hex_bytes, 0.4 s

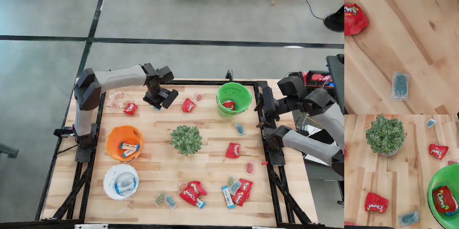R 361 837 363, -67 74 3, 4 -1 100, 74. L -103 955 517, 14 99 -7, -57 2 -82, 52. Camera 1045, -1 91 41, 100 1 0

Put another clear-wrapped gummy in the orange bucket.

8008008008008008000118017F78467F78088094A2
